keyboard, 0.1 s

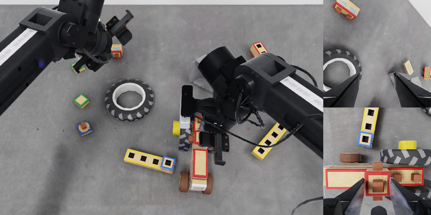R 94 564 263, -26 96 3, 8 -1 100, 31. L -97 508 467, 30 78 55, 74 -55 38, 44. Camera 716, 1 86 51, 100 -1 0

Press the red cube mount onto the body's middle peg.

R> f1 x31
